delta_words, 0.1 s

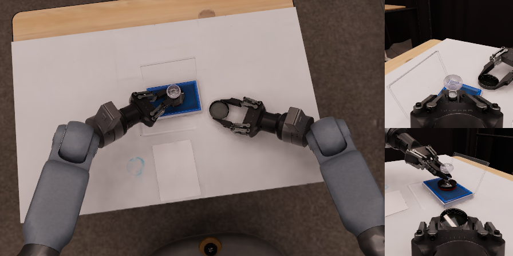R 72 1210 336, -84 43 34, 38 1 93, 51. L -48 1173 368, 71 46 53, 59 0 -81, 16. Camera 1219, 0 97 23, 100 0 0

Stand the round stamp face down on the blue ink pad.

R left 3 away 3 tipaway 1 tipleft 1 close 41 L down 4 away 1 tipaway 0 close 16
